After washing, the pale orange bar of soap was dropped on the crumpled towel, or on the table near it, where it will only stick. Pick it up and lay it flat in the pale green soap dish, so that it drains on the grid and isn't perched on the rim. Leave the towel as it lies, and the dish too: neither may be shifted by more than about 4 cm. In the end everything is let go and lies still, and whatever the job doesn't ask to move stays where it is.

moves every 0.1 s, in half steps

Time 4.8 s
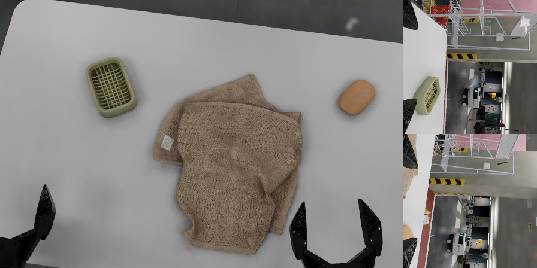C572 R555714296496496600600493504093e565693150 L415724307513504599599498487093e447695171

R513504528495510510500
R529508553490520519500
R516492542497514514500e525520533
R511496543495514512500e516518538
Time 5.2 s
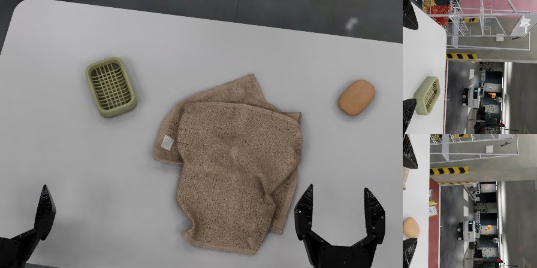C572 R560715302506500600600502494093e566695154 L415724307513504599599498487093e447695171

R516512558486518517500
R508496543495512514500
R509500543493512513500e511518545
R516522556482520516500e519522566
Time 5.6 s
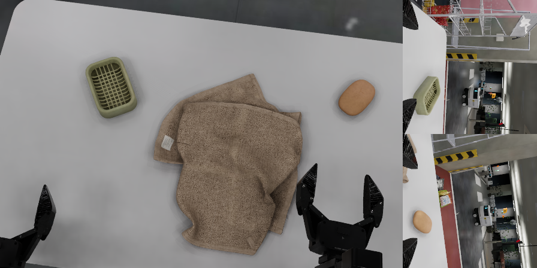C572 R563720311518512598598511481093e566698162 L415724307513504599599498487093e447695171

R505500545493510509500
R499502544491510509500
R508528553480518514500e510514575
R507516567480518516500e518514600
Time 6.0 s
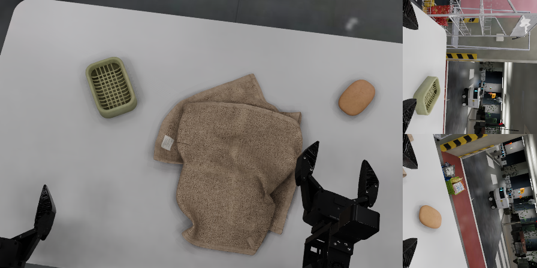C572 R566725322529528592592518466093e568702178 L415724307513504599599498487093e447695171

R507518567476516514500
R505516563475518511500
R505514563475518509500e522492617
R508512561475516507500e526482619
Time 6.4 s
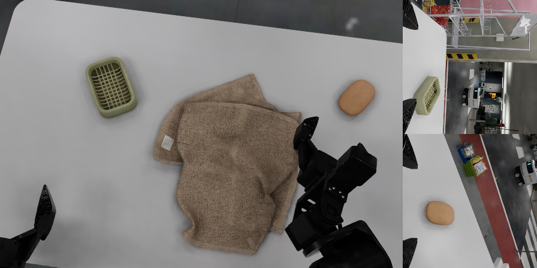C572 R567731333537549579585517450093e571702199 L415724307513504599599498487093e447695171

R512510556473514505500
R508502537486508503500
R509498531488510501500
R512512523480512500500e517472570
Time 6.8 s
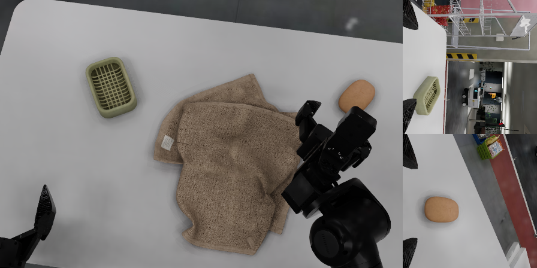C572 R569734340542561567579511440093e572697215 L415724307513504599599498487093e447695171

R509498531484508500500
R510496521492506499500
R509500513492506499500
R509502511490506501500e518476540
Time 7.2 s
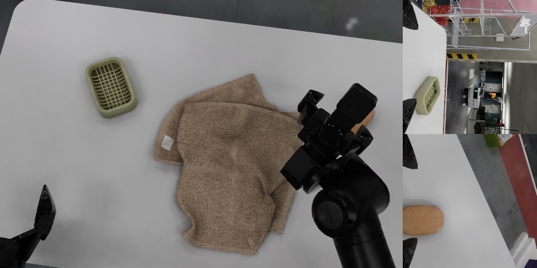C572 R571735343545567559576506436093e574693225 L415724307513504599599498487093e447695171

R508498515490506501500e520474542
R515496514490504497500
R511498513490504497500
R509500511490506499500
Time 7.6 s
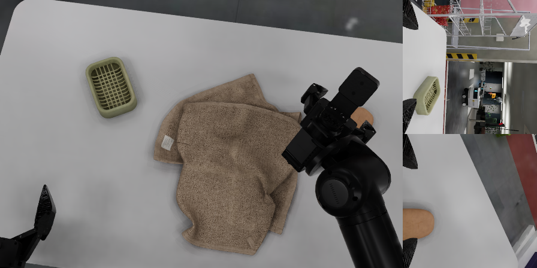C572 R573735345548570552574500433093e575688231 L415724307513504599599498487093e447695171

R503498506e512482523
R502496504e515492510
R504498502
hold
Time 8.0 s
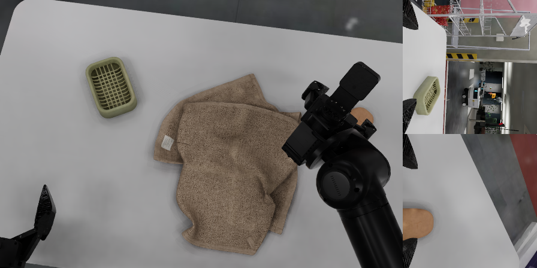C572 R574735346548571551573499432093e576686234 L415724307513504599599498487093e447695171

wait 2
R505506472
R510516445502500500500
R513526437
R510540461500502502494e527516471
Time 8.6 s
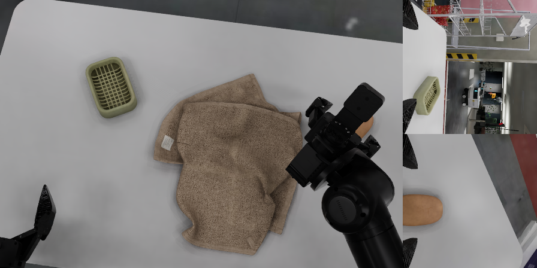C572 R576737338549571551573499432093e580691227 L415724307513504599599498487093e447695171

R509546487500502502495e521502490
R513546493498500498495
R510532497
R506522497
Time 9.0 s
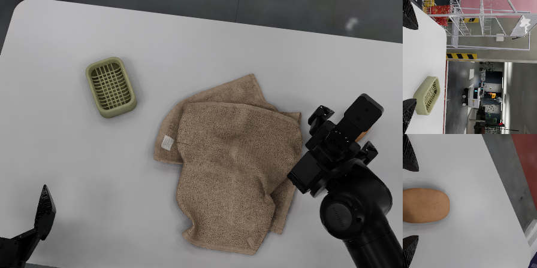C572 R578745336549571551572500431087e582691225 L415724307513504599599498487093e447695171

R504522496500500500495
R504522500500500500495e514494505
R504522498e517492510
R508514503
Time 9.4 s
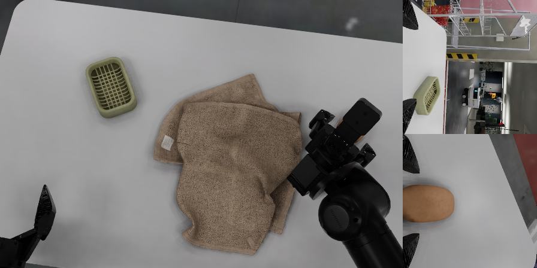C572 R578749336549571551572500431082e584691226 L415724307513504599599498487093e447695171

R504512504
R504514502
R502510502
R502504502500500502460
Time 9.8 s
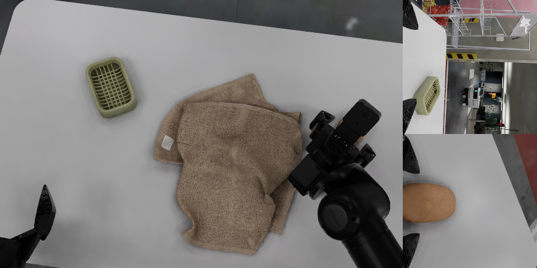C572 R579752337549571551572500431079e584690227 L415724307513504599599498487093e447695171

R500500502500500502460e509494507
R500500502500500500460e509494507
R502500500500500498460
R502498500500500500460
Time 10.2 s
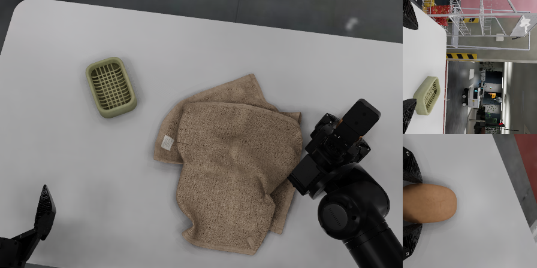C572 R579752337548571551572500431058e585690227 L415724307513504599599498487093e447695171

R502498500500500500460
hold
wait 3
R500480500
R500462500
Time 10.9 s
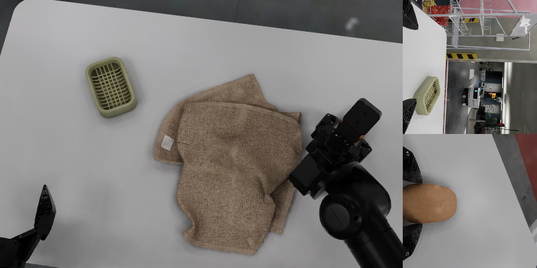C572 R579750336549571551572500431058e586690227 L415724307513504599599498487093e447695171

R496440504
R492428501
R484422502504500500490
R480424502
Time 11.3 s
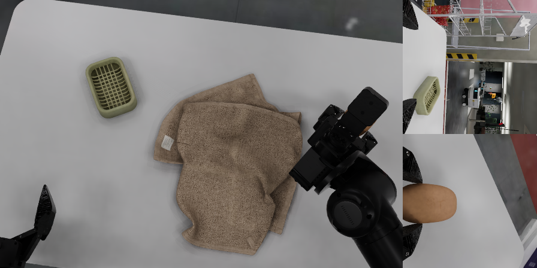C572 R577737336549571551572500431058e588689228 L415724307513504599599498487093e447695171

R486456503
R494484503
hold
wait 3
R488496497500486500490 L528486505495512506500
